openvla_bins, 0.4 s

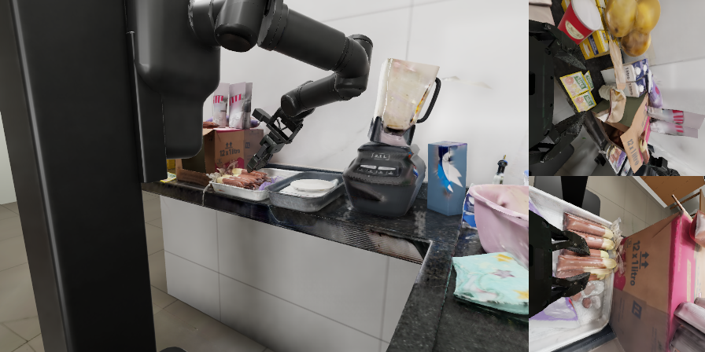R -44 -19 1167, -53 70 47, 51 -18 84, 44. L -518 -148 1318, 75 48 46, 44 17 -88, 95. Camera 299, 0 -98 -21

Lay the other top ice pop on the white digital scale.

127 128 128 128 128 128 0 128 128 128 128 128 128 255
